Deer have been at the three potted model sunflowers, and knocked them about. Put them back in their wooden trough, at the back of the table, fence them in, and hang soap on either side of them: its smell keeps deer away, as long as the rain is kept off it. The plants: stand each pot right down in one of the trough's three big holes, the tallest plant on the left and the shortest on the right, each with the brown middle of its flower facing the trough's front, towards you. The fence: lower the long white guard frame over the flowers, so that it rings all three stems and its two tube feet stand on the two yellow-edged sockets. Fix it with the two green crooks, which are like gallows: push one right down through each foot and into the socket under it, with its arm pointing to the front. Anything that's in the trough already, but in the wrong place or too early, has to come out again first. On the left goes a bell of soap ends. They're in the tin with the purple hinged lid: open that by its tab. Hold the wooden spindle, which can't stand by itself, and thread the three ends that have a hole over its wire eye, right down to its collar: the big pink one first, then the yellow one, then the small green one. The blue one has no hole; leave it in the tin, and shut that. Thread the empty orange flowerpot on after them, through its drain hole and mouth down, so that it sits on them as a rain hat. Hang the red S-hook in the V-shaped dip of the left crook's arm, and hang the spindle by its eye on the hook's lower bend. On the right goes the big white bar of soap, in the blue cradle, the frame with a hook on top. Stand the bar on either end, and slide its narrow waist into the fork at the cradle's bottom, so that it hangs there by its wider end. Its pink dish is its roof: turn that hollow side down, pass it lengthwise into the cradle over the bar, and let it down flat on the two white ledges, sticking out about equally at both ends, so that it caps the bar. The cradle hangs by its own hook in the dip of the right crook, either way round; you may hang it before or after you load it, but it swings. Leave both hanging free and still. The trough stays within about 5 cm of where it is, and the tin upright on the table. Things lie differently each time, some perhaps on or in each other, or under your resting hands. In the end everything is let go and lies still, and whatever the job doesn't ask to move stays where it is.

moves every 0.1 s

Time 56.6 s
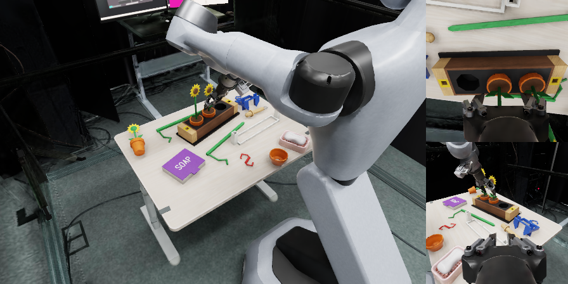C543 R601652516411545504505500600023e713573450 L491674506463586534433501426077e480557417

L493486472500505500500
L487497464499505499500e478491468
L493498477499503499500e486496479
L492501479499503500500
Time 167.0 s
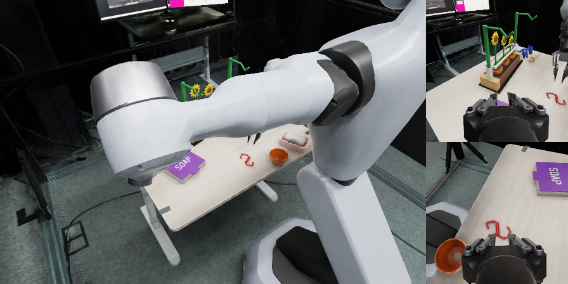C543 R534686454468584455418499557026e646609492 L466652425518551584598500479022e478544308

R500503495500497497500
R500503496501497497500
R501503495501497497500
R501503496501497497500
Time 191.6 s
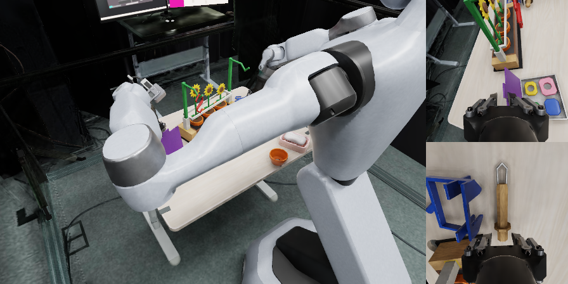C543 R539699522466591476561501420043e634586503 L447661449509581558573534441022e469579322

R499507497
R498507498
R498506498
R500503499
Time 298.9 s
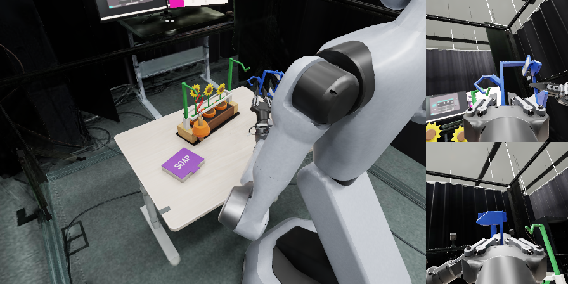C543 R560639499411455498491515598006e681633442 L545641496500463593598520508023e517645343

L500499500500500500477
L500499500500500500477
L500499500500500500488
L500499500500500500494
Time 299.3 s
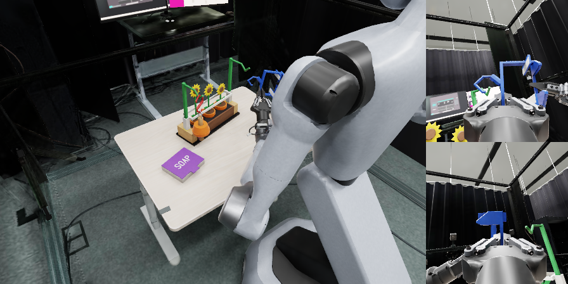C543 R561639499411455498491515598006e681633442 L545641496500463593598520508007e517645343

L500499500500500500494
L500499500500500500494
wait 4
R500500500500499500516
R500500500500499500516
R500501501500500500513
hold
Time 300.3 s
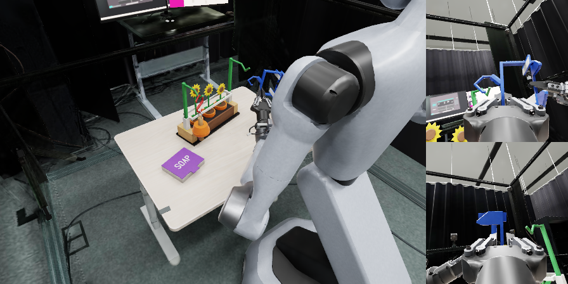C543 R561639499411455498490515598020e681633442 L545641496500463593598520508007e517645343

hold
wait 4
R510504500
R519509500
R527517500499501496500
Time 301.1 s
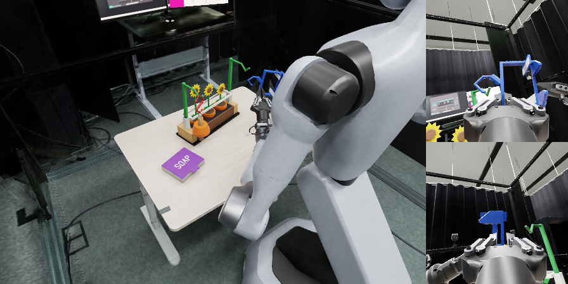C543 R565642499411455498490515598021e683632441 L544641496500463593598520508007e517645343

R530520499499502492500
R520513498500501494500e513493488
R509508495498500490500e518488488 L499500501499499503494
R505508492496501485500 L498500503498497507494
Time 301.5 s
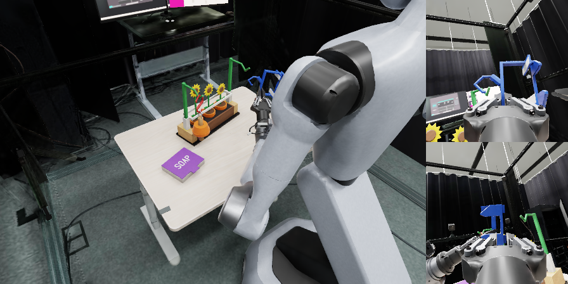C543 R572648499405468501495519598021e691627437 L545641496500465594597523509007e517645343

R508508489497501482500 L496500505496495511494
R505507486497501482500 L495499507495494514494
R505507485497500482500 L494497507495494515494
R504507485497500482500 L494496508494493515494
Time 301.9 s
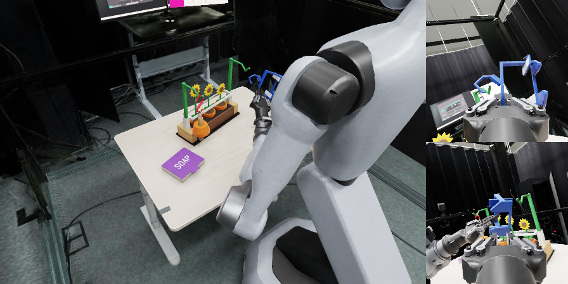C543 R575653496400495506504525597021e704610437 L543642499499473596589544514007e516644343

R504508486497500482500 L494496508494493515494
R504508485496500482500e518462504 L495495507495494515494
R505508485496500482500e515462505 L496497507495494515494
R504507486497500483500 L497498508495494515494
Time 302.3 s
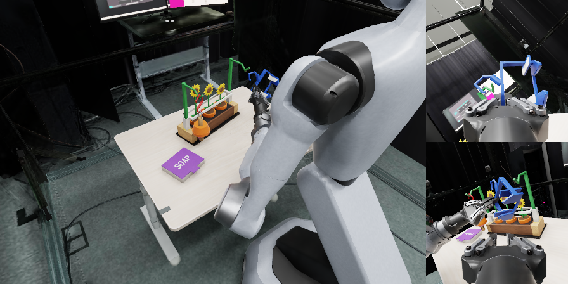C543 R578657492403523507514528595021e711594440 L540642502494481598574564517007e514644344

R504508486497501482500 L498497508494494515494
R504508486496501482500 L498496508494494515494
R503507485496500483500 L499496508495494515494
R504507487497500483500 L499497509495494515494
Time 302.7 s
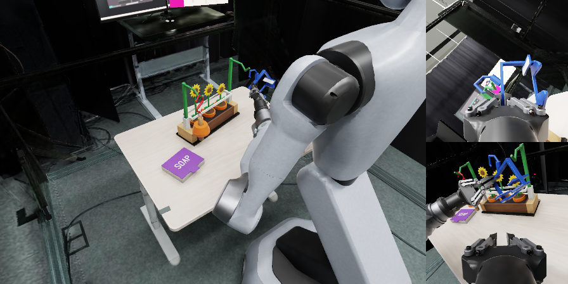C543 R580662488413548508524529593021e714582444 L538642505488488599556581517007e513644347

R504507486497500482500 L499497509495495515494
R503507487497501482500 L499496509495495515494
R503506487497501483500 L498497508494494515494
R503507487497500483500 L500497508494494515494e509505511
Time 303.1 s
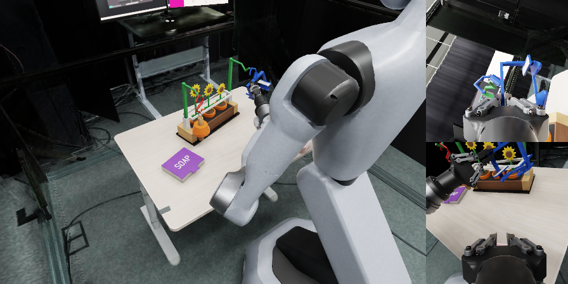C543 R583667484429570507534526590021e712575451 L536642508481493598533593513007e512644353

R502506488497500483500 L500496509495494516494e513506510
R503507487497500482500 L496499508494493515494
R505508487497500482500e452432572 L495501508494494514494
R507510488497499481500 L498497509495495514494e523508506
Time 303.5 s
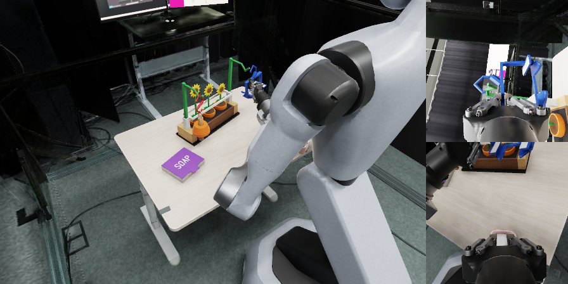C543 R585670480450587504544521588021e698557473 L534641512474496596510599507007e515646357

R507512486496499481500 L499499507496495512494e530510501
R505510487497499482500 L496503504496495508494
R505510488497500482500 L497503502498497504494
R505510489497500482500 Le519505495
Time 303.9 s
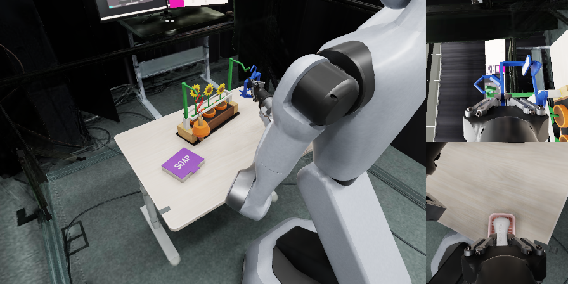C543 R588675475476597499550513586021e674543491 L534642513470497595499600503007e522648358

R505510491497500482500 Le525506491
R505509492497500483500e436483519 L498503499
R502506496498500490500e454486510 L498501499
R502505499499500492500 Le518503494
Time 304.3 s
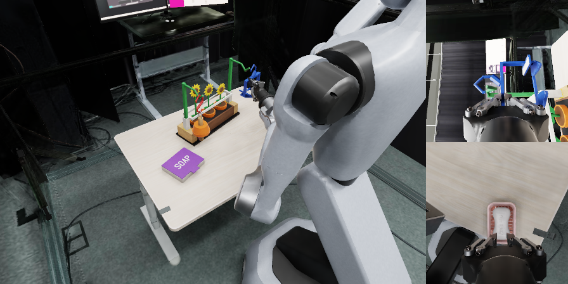C543 R589677472494600495552507585021e653537498 L533642513469497595499600503007e528649356

R504505497498500491500 Le523504493
R502505496499499491500
R502505497499500492500e465495502
R502505496498500492500e466494501
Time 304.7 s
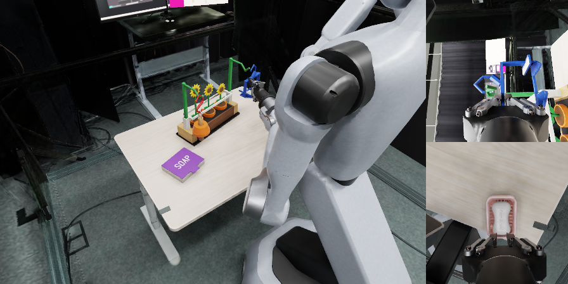C543 R591679470508599492554503584021e639535500 L533642513469497595499600503007e534650354

R504505498499500492500 Le513501497
R503504498499500493500 Le514502497
R501502498499500497500
hold
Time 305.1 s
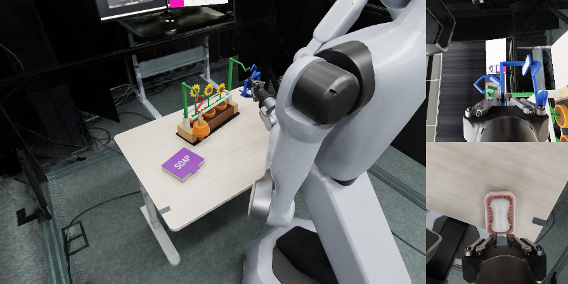C543 R592680470515598491555500584021e632535500 L534642513469497595499600503007e537651354

Re496498499
Re495498499
hold
hold
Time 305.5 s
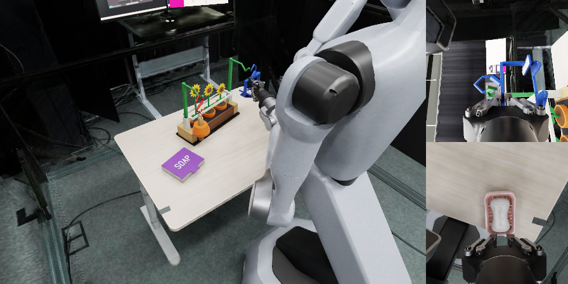C543 R592681470515598491555500583021e631535500 L534642513469497595499600503007e537651354

hold
R500500499500499500540 L496501504499501500494
R500500499500500500540 L492501508
R500500499500500500530 L487500510
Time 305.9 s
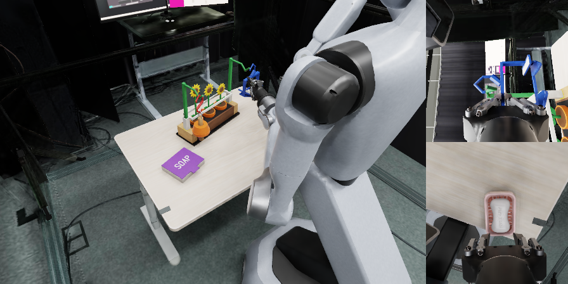C543 R592681470515599491555500584054e631534500 L532642515470498595500600502007e536651355

R500500499500500500512e493496498 L487502510499500500494
Re492495498 L489505509
L490506509
R501500498 L491508508
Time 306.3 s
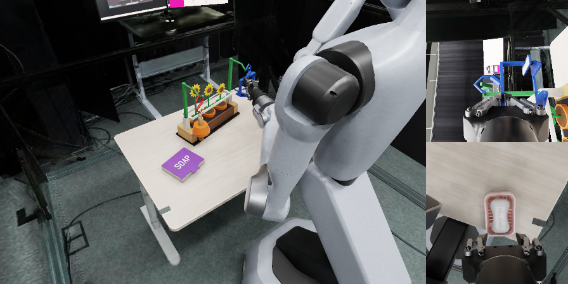C543 R592681470514599491555499584061e629533499 L528644518470499595500600501007e534651358

R501500498 L493506506
L494506505
L497503503
Re493496498 L497503502
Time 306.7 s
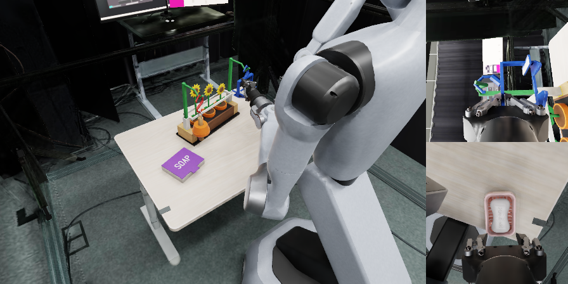C543 R592681470514599491555500584061e629533499 L527646520470499595500600501007e534650359

Re492495498 L498504502
L497506503e493499503
L497505503e492499503
L498504502
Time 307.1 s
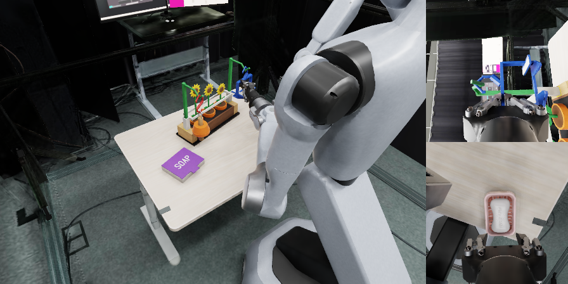C543 R592681470515599491555500584061e627532499 L526648521470498595500600502007e533650360

L499503501
hold
hold
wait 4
L500500499500500500516
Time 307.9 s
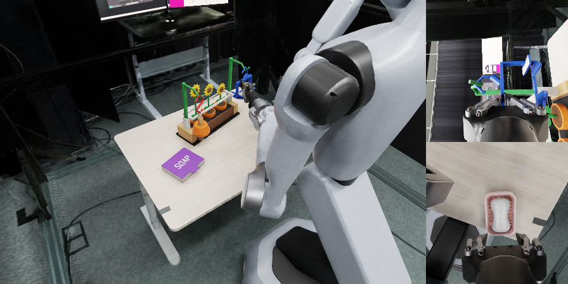C543 R592681469515598491555500584061e627532499 L526649521470498595500600502008e532650360

L500500500500500500516
L500500500500500500513
hold
hold
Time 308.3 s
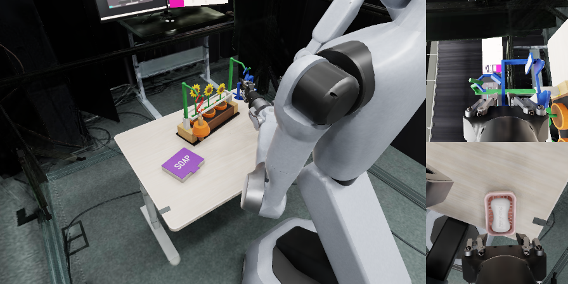C543 R592681469515598491555500584061e627532499 L525649521470498595500600502021e532650360

hold
hold
hold
hold
L504500490
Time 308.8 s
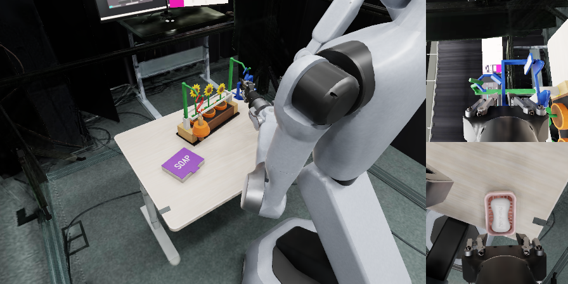C543 R592681469515598491555500584061e627532499 L526648520470498595500600502021e532650359

L507500479
L508506470498503499500
L506509466496505498500
L502507474497504499500
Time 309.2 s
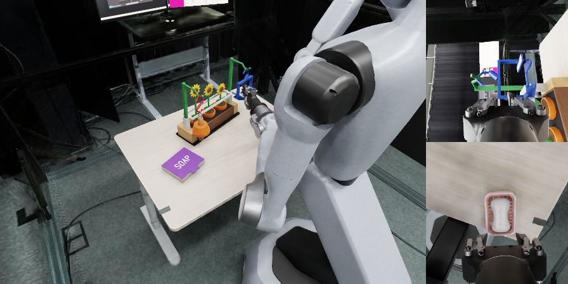C543 R592681469515598491555500584061e627532499 L528651509474502597501600498021e528648348

L494511480495509498500
L487520480491514497500
L477523477489514498500
L481521479490514497500
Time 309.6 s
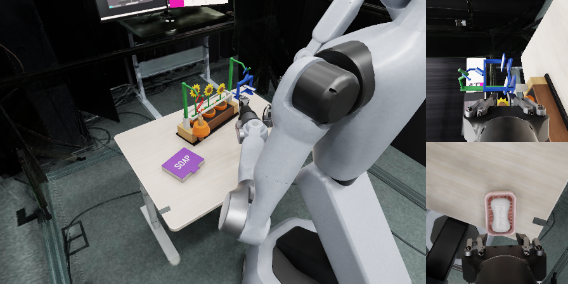C543 R592681469515598491555500584061e627532499 L524660501495516599505599485021e515643337

L486512487495508499500
L485513488495507498500
L488521483492512496500
L481517486494508499500
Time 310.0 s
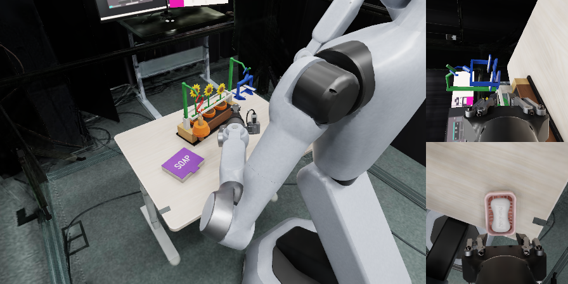C543 R592681469515598491555500584061e627532499 L519667495509524597506597475021e505636332

L483514488496507498500
L489516487495508496500
L482516488495506498500
L488512491496506499500
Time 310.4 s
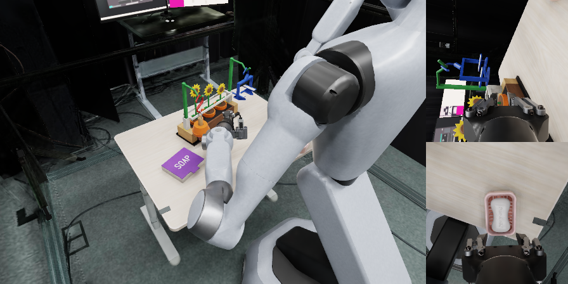C543 R592681469515598491555500584061e627532499 L516673490521530593507595468021e499632331

L491508494498503500500
L492506495499502499500
L496506495499503498500
L492506495498502499500
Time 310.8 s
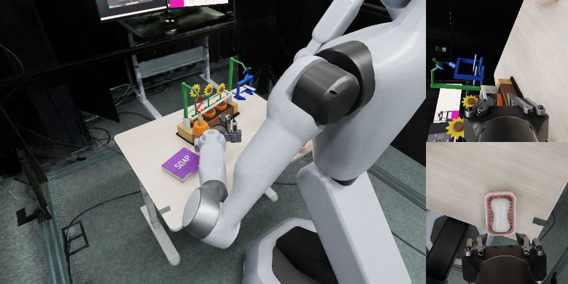C543 R592681469515598491555500584061e627532499 L514676487526531591508594466021e497630330

L493504496498502499500
L494505496499503500500
L493506496499502500500
L494506496498502499500
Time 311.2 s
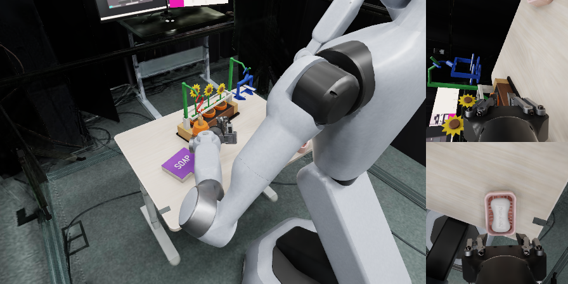C543 R592681469515598491555500584061e627532499 L512678486529533590508593464021e495629330

L497503498
L497501499
hold
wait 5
R500509500
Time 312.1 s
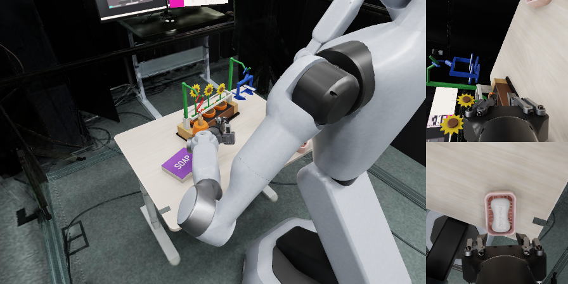C543 R592681469515599491555500584061e627533499 L511678485530533589508593463021e494628331

R501519499
R502524499500499499500
R502522500
R501518501
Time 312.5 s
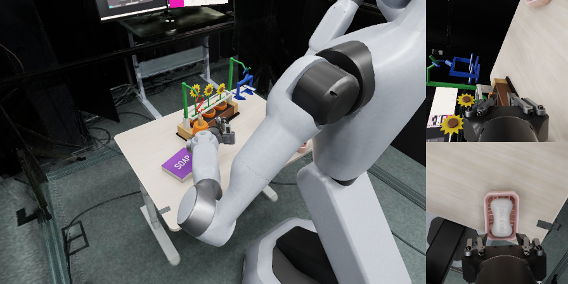C543 R592689469515598491554500584061e623539501 L511678485530533589508593463021e494628331

R501515501
R501512500
R501510500
R501507501
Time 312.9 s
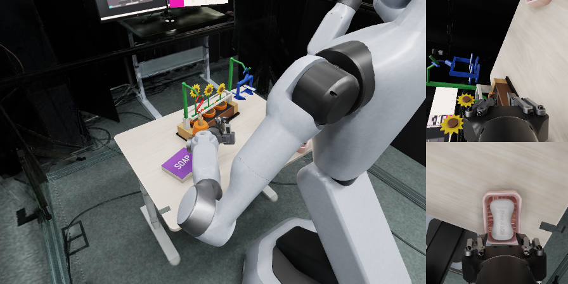C543 R593693468515598491554500584061e622542502 L511678485530533589508592463021e494628331

R501506501
R501507501
R501507501e503509503
R501507501e504510503
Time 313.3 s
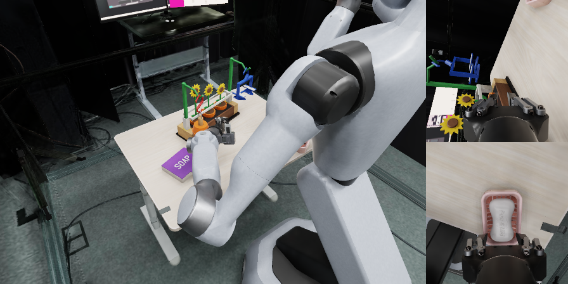C543 R593696468515598491554499584061e621545502 L511678485530533589508592463021e494628331

R500505501
R500503501
R500501502
R500501502
R499501502
R499501502
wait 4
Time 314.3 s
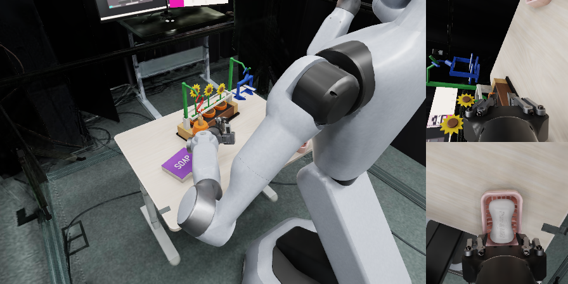C543 R593697468515598491554499584061e622546503 L511678485530533589508592463021e494628331

hold
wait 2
R501500500500500500460
R501500500500500500460
R501500500500500500460
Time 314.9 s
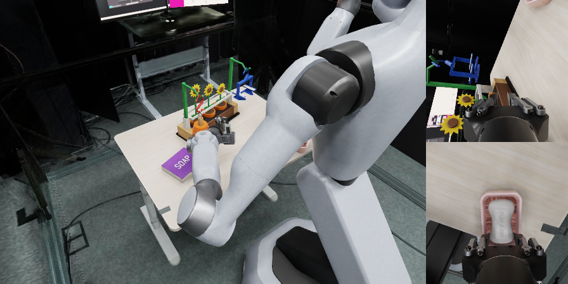C543 R593697468515598491554499584050e622547503 L511678485530533589508592463021e494628331

R500500499500500500460
R500500499500500500460
R501500499500500500460
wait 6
R500486500
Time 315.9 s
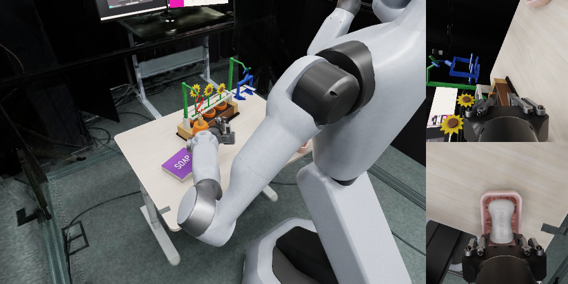C543 R594696468515598491554499584050e623545502 L511678485530533589508592463021e494628331

R500472501
R507466516505502502490
R517467528508503504490
R522474530509504504490
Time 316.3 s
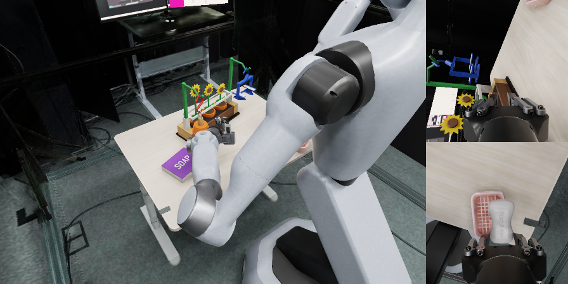C543 R598684476512599498557495582050e634535500 L511678485530533589508592463021e494628331

R519481527508504504490
R519485526507503504490
R513489519505502503490
R512489518506503503490
